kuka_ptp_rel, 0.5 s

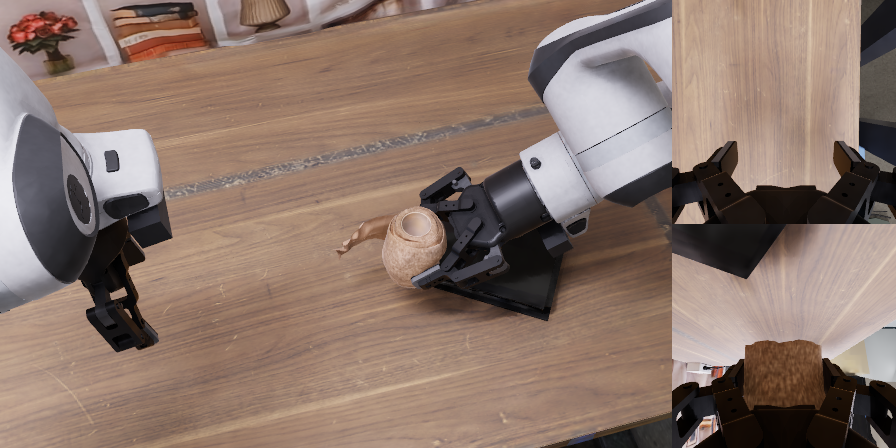R joints -17 24 7 -126 64 114 -12, 515 -158 115, 3 86 -51, -100 3 -1, 62. L joints -2 -8 -6 -138 -17 131 48, 468 142 230, 0 -21 -98, -100 1 0, 85. Camera 48 68 888, 56 -16 -81, -27 -96 0

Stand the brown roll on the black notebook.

R: PTP_REL {A1 -3.97, A2 5.34, A3 -3.40, A4 8.56, A5 -5.37, A6 -5.98, A7 0.41}
R: GRIP(21.4)
L: PTP_REL {A1 0.16, A2 -0.07, A3 -0.19, A4 -0.05, A5 -0.04, A6 -0.01, A7 -0.02}
L: GRIP(85.0)
